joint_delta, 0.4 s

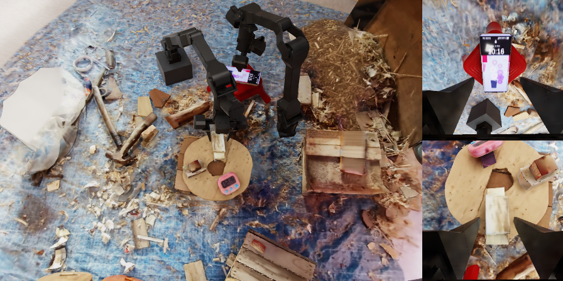R joints 4 140 132 -62 12 20, 250 171 193, 33 22 -92, 69 -72 7, 60. L joints -66 103 83 -70 0 136, -99 8 209, 0 0 -100, 90 44 0, 85. Camera 706 525 1141, -39 -33 -86, -65 76 0

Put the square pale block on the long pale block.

R501465452533501500499 L500500500500500500501
